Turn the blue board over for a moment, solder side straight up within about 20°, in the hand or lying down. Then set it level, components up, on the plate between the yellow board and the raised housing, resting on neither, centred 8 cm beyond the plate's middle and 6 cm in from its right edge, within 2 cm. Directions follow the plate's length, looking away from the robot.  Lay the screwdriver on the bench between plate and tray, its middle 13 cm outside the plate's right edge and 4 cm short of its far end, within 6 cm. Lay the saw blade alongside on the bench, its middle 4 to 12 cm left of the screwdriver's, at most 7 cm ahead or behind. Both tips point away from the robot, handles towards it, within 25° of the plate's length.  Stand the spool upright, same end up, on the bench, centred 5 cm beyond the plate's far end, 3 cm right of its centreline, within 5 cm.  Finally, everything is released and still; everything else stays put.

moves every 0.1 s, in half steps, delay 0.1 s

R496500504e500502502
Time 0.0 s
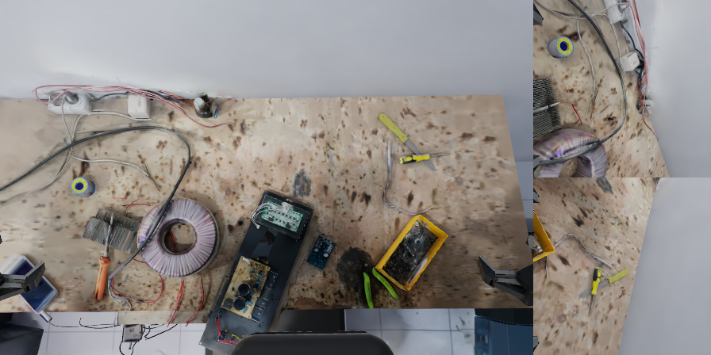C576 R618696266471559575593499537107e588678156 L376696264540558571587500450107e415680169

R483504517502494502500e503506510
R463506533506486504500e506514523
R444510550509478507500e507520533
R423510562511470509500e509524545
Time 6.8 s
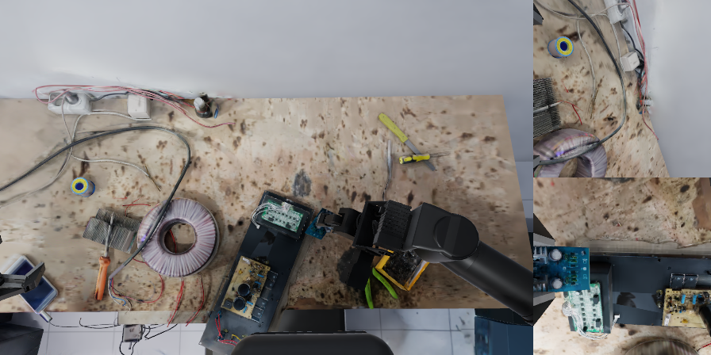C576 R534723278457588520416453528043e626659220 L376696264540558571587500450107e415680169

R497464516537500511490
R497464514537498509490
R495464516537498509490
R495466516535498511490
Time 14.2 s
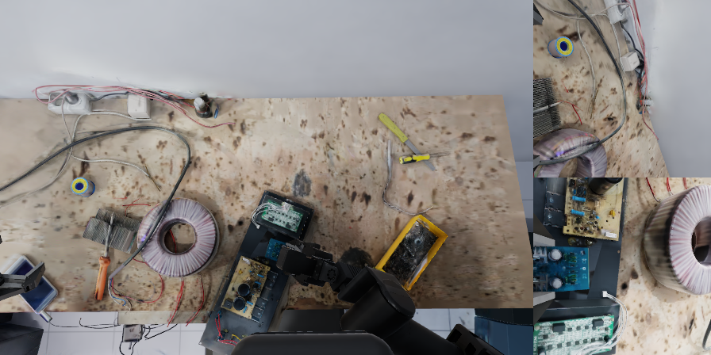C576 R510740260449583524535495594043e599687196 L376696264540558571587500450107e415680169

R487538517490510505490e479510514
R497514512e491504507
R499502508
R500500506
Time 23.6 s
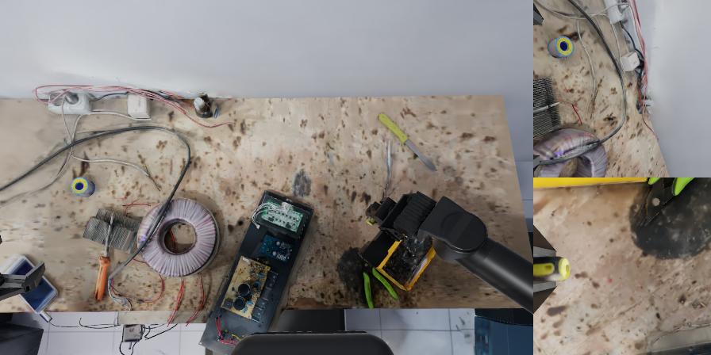C576 R563748275489599512416485551023e628656220 L376696264540558571587500450107e415680169

R424530374495464508490e497514482
R466512441496484504490e499506492
R493502487
hold
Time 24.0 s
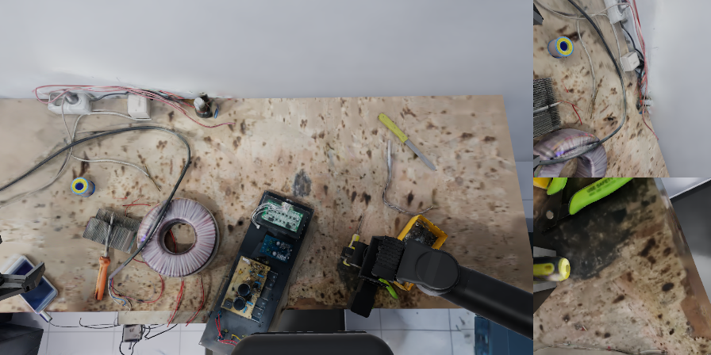C576 R553751259485598508409483537023e628658217 L376696264540558571587500450107e415680169

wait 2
R498510502
R498522502
R498518502
R498510500
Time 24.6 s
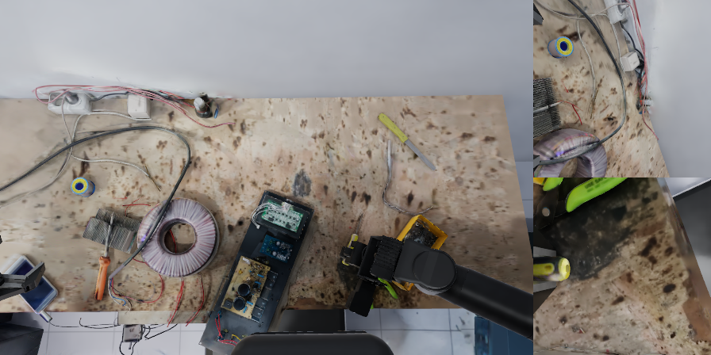C576 R553754260485599508409483537023e627659217 L376696264540558571587500450107e415680169

R498510500
R500508498498500500514
R500506498498500500511
R500502500500500500509
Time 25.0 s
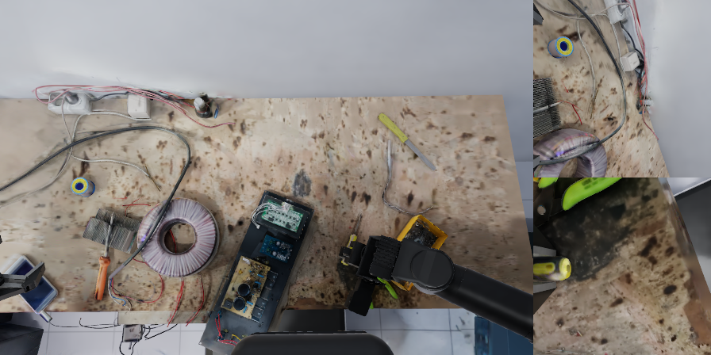C576 R553755259485599508409483537032e627660217 L376696264540558571587500450107e415680169

hold
R500456500500502500527
R500410500500502500526
R500432506502500500518
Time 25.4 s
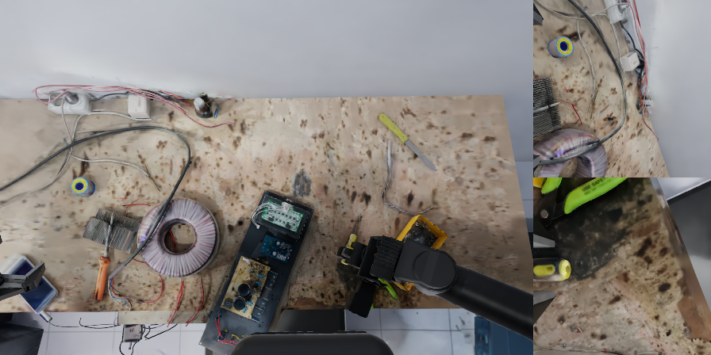C576 R553747259485599507409484538055e628658217 L376696264540558571587500450107e415680169

R500478506502498500505
hold
hold
hold
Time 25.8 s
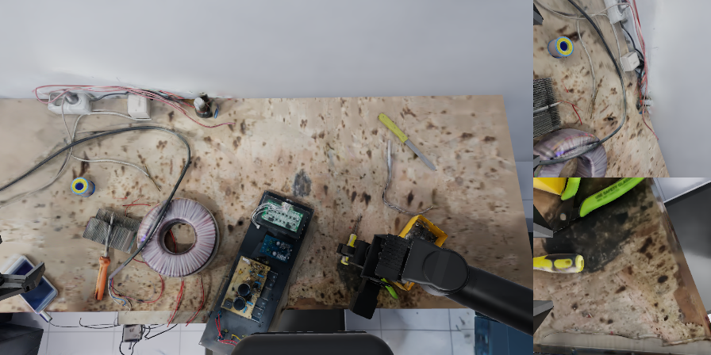C576 R553744259485599508409483537059e629656217 L376696264540558571587500450107e415680169

R503502512500504500500e498502502
R505504539502514502500e494506506
R508504579506526504500e489512513
R513502619507536509500e482518523
R522498652509548513500e476524528
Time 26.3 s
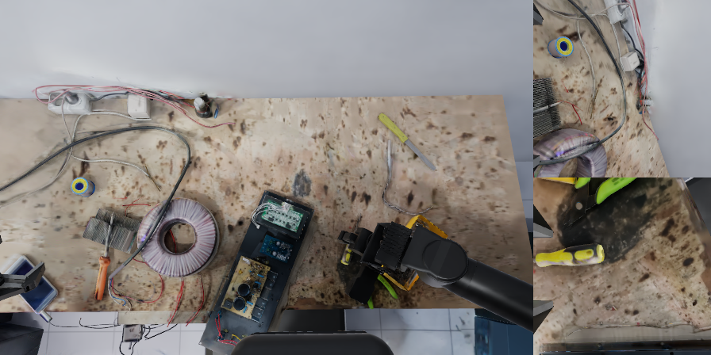C576 R555745273484598512417480552059e627658220 L376696264540558571587500450107e415680169

R532490677511560517500e469526534
R543482688510566521500e465528537
R557474693510572523500e461526543
R571470688510580529500e456524545
